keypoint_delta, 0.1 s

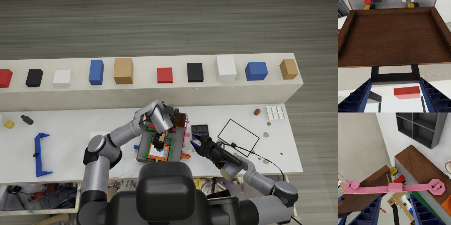R 137 1224 413, -57 45 69, -11 79 -60, 46. L -13 1065 521, 8 87 49, -98 -1 18, 76. Camera 1341, 1 91 42, 100 -1 0

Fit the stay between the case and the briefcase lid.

R500500500500496503500504497 L501501505502499499493501501
